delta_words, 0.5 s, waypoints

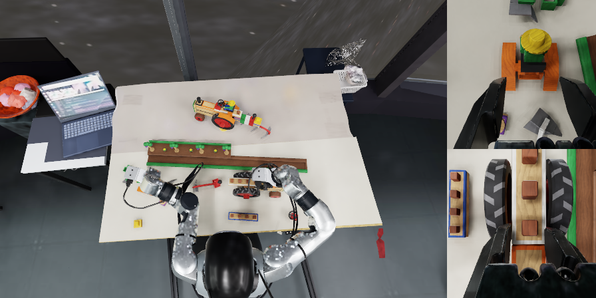R 118 910 216, -53 85 3, 6 0 100, 31. L -347 937 230, -46 88 14, 29 0 96, 52. Camera 1031, -2 93 37, 100 2 0

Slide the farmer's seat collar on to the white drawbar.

R right 0 close 14 L left 28 down 49 away 9 open 1
